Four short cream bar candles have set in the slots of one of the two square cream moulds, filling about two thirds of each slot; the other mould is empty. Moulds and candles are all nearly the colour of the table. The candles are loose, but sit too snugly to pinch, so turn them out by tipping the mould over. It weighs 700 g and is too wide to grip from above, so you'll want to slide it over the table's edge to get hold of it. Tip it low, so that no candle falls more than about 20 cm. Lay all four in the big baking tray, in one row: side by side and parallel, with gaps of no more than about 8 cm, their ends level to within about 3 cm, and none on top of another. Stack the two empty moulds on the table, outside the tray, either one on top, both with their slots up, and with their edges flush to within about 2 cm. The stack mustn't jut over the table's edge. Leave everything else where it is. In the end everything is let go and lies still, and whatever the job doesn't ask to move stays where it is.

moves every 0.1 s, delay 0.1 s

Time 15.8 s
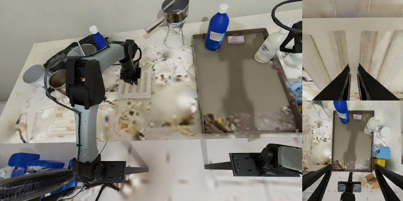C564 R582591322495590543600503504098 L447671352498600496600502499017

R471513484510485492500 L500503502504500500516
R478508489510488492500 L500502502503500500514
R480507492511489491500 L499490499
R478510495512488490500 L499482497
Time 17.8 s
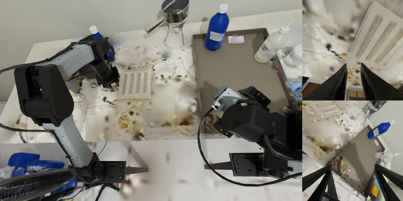C564 R539620294489569572562448559098 L426653337498600499590502543031

R482511493516498493500 L473481474501483500500
R480510493517498493500 L472481474501482500500
R482508493516498495500 L476482475501485500500
R481511492517497494500 L474483474500483500500
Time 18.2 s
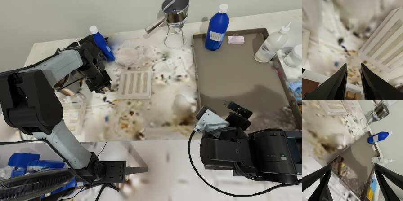C564 R531628288490562577548435559098 L417651331498600499580502560031

R480511491518497494500 L473483473500483500500
R482509492516497494500 L476484474500485500500
R481511490517496494494 L474484472500484500500
R479510489518496494494 L474484471500483500500
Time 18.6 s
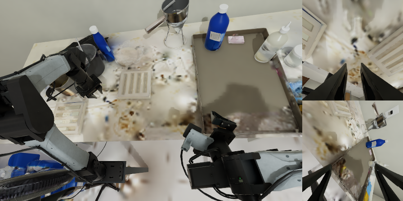C564 R525635284491554584538424553096 L409650326498600500568502573031

R480508490517496494500 L478485473500485500500
R476508488517495494500 L476485472499484500500
R474506487517495494500 L475485471499483500500
R476504488516494494500 L479487472499485500500
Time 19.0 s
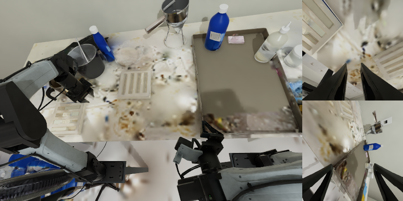C564 R518643278491544589526415545093 L401648321498600500554501584031

R477507487517494492500 L477486470499484500500
R477507487518494490500 L477486469499484500500
R479507488517494490500 L480486471498485499500
R482512490517494490495 L480487470498485499500
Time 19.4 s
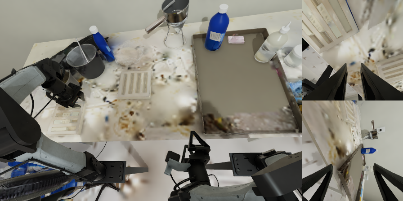C564 R510651273491534594516408535093 L391647315498600501537500593031

R485514493518495489495 L482487470498485499500
R484518493518494488500 L482487469498486499500
R488523497518495489500 L482491468498485499500
R493523500517495491500 L482495468498485499500
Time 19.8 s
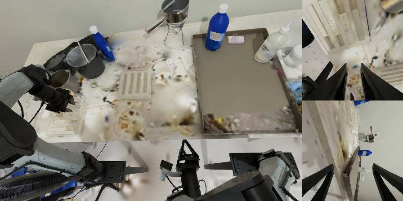C564 R506661270491522597507403523088 L383646310497600501520500598031

R494524503516495491500 L483498469497485498500
R496518503514495492500 L485506474498487499500
R496509503511495494500 L489512480499490499500
R497501503509496495500 L495517483499493499500
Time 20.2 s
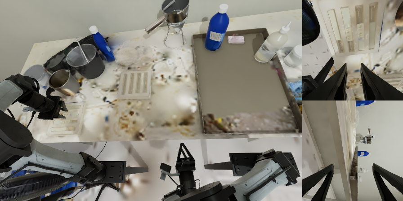C564 R506672271491511599503401512088 L376649304498600500504500600031

R497498503507496494500 L497516486498495499500
R497498502507496493500 L498514489498496499500
R498497502506497493500 L499511491498497499500
R498495501505497493500 L501509491
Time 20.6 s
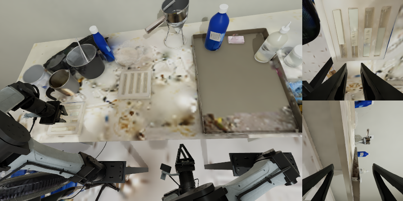C564 R505674271489508599504400509088 L373654303498600500499500600031

R499493501504497493500 L503508490
R499492501504497492500 L505508490
R499493501504497492500 L505508490498500498500
R499493501504497492500 L505508490498500498500
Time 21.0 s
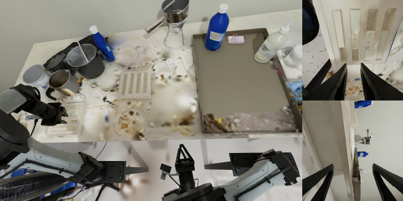C564 R505674271489507599504400508088 L372657302497600500497500600031

R500493501504498493500 L505505490498500498500
R500495501503499494500 L506502491497500498500
R501497501502500496500 L507500492497501498500
L508499492497501498500
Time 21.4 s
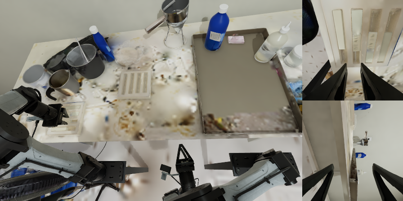C564 R505672271487505599499400505088 L372659302497600500496499600031

L508499492497501498500
L508498491497501498500
L508498492497501498500
L507498493498501498500
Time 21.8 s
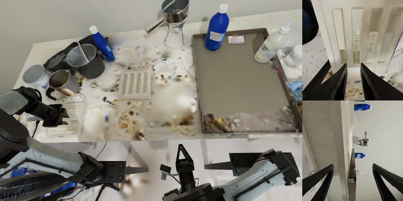C564 R505672271487505599498400504088 L373659301498600499496501600031

L504497496
L502496498
L501496500
L500496501
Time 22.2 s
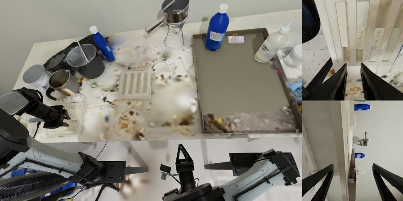C564 R505672271487505599498400504088 L374659300500600497496503600031

L499498501
hold
hold
hold
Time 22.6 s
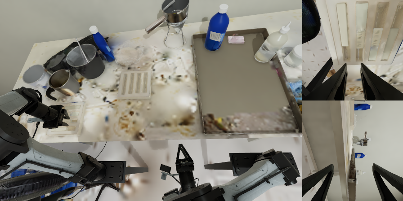C564 R505672271487505599498400504088 L374658300499600498497502600031

R500500505 L499507500
R500500509 L499515499
R500500513 L499519499
R499499514 L497521500
R498498509 L496522502
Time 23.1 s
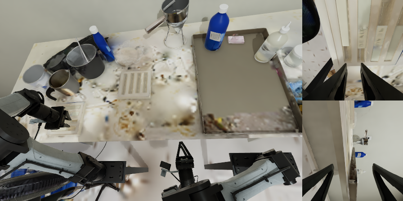C564 R506673275490505599499400505088 L375661299499600498497502600031

R496497503500497499500 L496522502
R495496499500496500500 L496518502
R495496498500497500500 L496516502
R496495498500497500500 L496515502
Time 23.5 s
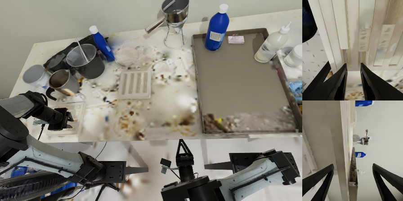C564 R506673276490505599498400504088 L374665299499600498498501600031

R496495498 L497516501
R496496499 L498517500
R496496499 L498517500
R496496499 L498517500
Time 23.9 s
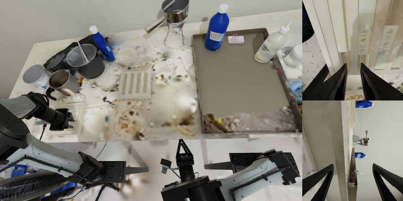C564 R506673276488504599497400504088 L374668299498600499498501600031

R498497499 L498515500
L498512500
L497509500
L498508500
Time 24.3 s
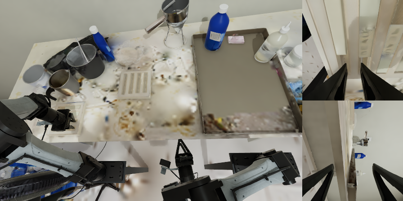C564 R505672276488505599498400504088 L374670299498600499498501600031

L498508499
L499507499
L499503500
hold
